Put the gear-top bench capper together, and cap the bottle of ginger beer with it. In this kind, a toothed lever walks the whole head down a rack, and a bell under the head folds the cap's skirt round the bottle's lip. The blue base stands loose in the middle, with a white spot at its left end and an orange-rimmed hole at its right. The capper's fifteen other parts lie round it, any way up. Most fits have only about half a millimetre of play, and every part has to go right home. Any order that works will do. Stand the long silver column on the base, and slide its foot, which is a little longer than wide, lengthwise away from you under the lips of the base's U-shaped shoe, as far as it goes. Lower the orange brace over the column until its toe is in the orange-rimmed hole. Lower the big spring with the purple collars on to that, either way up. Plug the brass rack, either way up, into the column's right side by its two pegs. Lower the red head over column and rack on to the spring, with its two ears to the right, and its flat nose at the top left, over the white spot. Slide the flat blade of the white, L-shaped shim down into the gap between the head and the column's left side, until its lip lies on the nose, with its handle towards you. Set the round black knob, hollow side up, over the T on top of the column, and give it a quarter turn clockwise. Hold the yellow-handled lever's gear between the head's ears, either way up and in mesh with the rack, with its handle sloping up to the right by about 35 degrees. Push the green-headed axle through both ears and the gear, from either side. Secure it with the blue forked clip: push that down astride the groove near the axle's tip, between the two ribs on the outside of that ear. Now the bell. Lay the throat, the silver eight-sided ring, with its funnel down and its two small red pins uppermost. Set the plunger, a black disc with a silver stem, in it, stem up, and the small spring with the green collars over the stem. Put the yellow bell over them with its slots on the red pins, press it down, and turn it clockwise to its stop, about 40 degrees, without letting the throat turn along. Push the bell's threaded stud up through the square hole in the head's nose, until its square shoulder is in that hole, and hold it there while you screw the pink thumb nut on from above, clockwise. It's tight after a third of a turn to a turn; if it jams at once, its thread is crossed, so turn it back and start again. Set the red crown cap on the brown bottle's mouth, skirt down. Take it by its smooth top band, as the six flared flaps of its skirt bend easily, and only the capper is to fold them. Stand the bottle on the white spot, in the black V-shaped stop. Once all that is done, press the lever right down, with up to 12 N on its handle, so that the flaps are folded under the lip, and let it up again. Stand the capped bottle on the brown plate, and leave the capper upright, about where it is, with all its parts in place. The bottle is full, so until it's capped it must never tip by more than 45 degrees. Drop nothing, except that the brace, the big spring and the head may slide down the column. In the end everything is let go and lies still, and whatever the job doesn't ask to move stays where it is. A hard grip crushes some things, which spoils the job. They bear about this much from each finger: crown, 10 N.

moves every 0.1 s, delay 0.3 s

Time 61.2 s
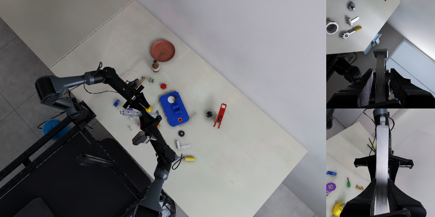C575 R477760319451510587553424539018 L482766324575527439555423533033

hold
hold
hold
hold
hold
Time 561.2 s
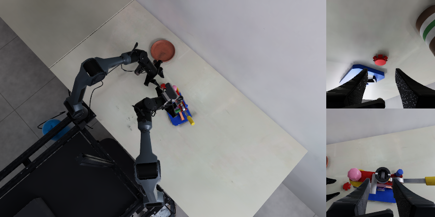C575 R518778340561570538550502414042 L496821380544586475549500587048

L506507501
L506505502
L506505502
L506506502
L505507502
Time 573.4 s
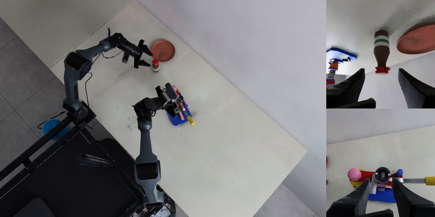C575 R518778340561570538550502414042 L483807405572568488517500599063

L499515498497500492500
L499514497497500492500
L498514496497500493500
L498514497497500493500
L498513497497501494500
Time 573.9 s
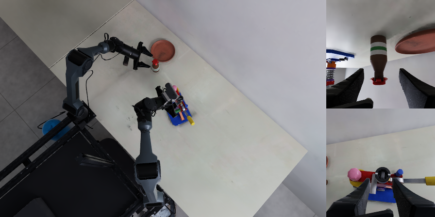C575 R518778340561570538550502414042 L482813407581557488516498599065

L499510496497500496500
L499508496497500498500
L499506496497500499500
L499506496
L499506496
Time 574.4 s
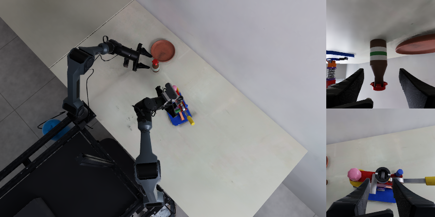C575 R518778340561570538550502414042 L482816407585551487517498599065

L499506496
L499505497
L500503498
hold
hold
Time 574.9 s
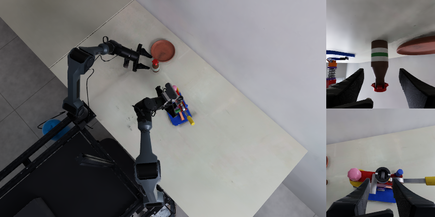C575 R518778340561570538550502414042 L482817406586550486517499599065

hold
L508505497500499500489
L514508495500498500489
L516511495500498501494
L516511495
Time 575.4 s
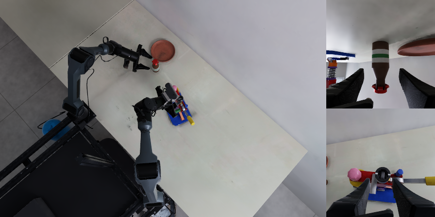C575 R518778340561570538550502414042 L482817406586549486517500599063

L513509497501498501500
L512506499
L511505501
L509504501
L509504501
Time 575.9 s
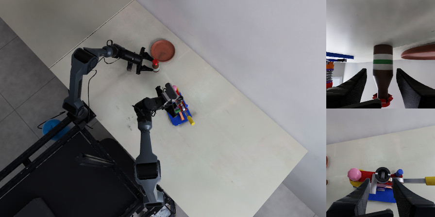C575 R518778340561570538550502414042 L487821404586549487514502599055

L511503502
L511502502
L509500503
L506499503
L505499504
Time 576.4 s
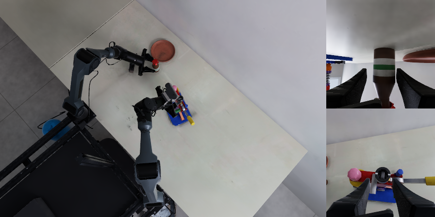C575 R518778340561570538550502414042 L489823403586549487514502599055

L504499504
L504498503
L503498502
L502499501
L501499501
